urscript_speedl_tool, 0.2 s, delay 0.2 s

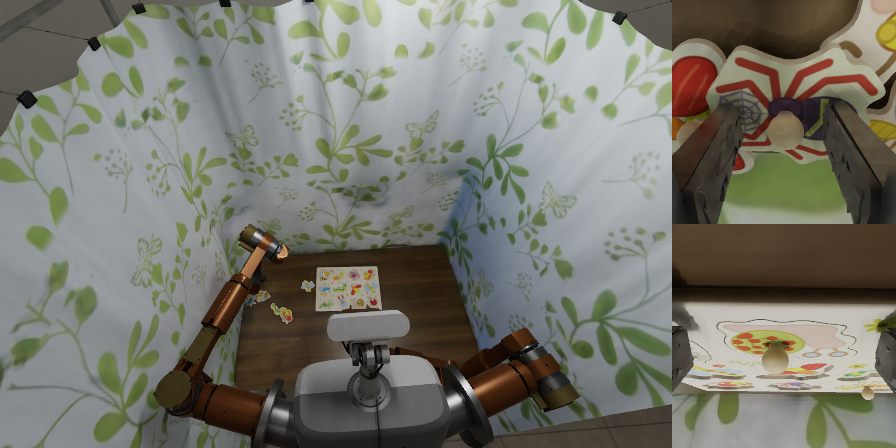R 76 1274 534, -2 71 71, -100 0 -3, 66. L -416 1275 647, -31 95 -4, 14 0 -99, 28. Camera 1298, -2 78 62, 100 2 0

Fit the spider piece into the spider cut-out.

speedl(in_tool([0.000, 0.000, 0.000, 0.00, 0.00, 0.00]), a=5) # right
rq_move(59) # right
speedl(in_tool([-0.003, -0.001, 0.001, 0.00, 0.00, 0.00]), a=5) # left
rq_move(255) # left
